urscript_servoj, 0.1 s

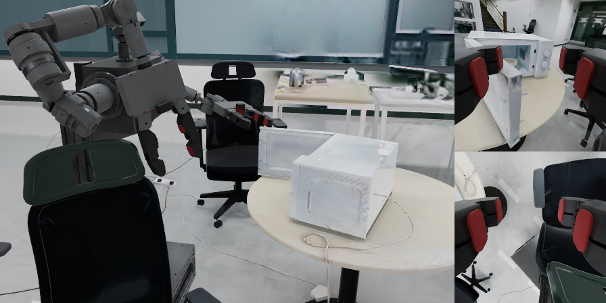R joints 55 40 158 108 116 -89 -82, 415 -416 384, 28 2 -96, -66 -72 -21, 106. L joints -42 -39 66 -99 22 -55 -71, 549 394 276, 68 -73 -10, -73 -68 4, 106. Torso joints 553. Base. Camera 800 -1547 847, -19 92 -34, 98 20 0
servoj([0.9591, 0.7044, 2.7560, 1.8936, 2.0273, -1.5617, -1.4345]) # right
rq_move(0) # right
servoj([-0.7251, -0.6735, 1.1446, -1.7352, 0.3871, -0.9683, -1.2391]) # left
rq_move(0) # left
set_torso([0.553])
set_base([0.000, 0.000, 0.0000])

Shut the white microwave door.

servoj([-0.7041, -0.6761, 1.1232, -1.7145, 0.3582, -0.9750, -1.2212]) # left
set_base([0.000, 0.000, -0.0003])
